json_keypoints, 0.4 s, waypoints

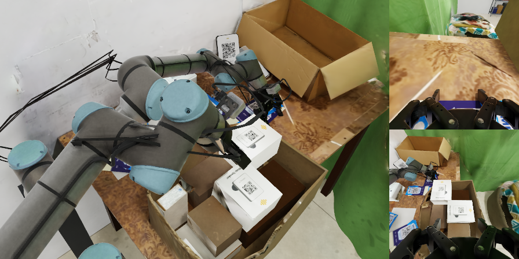R 379 -269 431, 47 2 -88, 2 -100 -1, 88. L 873 -66 4, 8 -61 -79, -99 -13 0, 88. Camera -18 -615 1126, 41 50 -76, 77 -63 0
{"right": {"points": [322.7, -272.0, 537.6, 377.3, -215.7, 432.1, 379.8, -323.2, 430.8]}, "left": {"points": [863.3, 7.5, 98.9, 819.6, -72.8, 4.3, 926.3, -58.7, 4.3]}}

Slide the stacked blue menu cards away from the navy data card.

{"left": {"points": [859.7, 31.5, 100.8, 836.7, -54.9, 4.5, 936.1, -14.6, 4.3]}}
